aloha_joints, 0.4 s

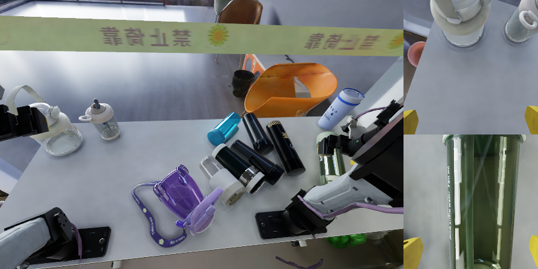R joints -57 79 52 -50 -9 -31, 168 -524 85, 26 -11 -96, -42 -91 -1, 94. L joints 20 52 68 -76 0 0, 184 378 236, 46 17 -87, 35 -94 0, 93. Camera -95 -5 542, 64 -10 -76, -10 -99 5
[0.353, 0.916, 1.184, -1.328, 0.000, -0.002, 0.99, -0.999, 1.374, 0.909, -0.864, -0.157, -0.547, 0.99]

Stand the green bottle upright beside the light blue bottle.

[0.353, 0.916, 1.184, -1.328, 0.000, -0.002, 0.99, -0.981, 1.459, 0.849, -0.686, -0.149, -0.496, 0.99]
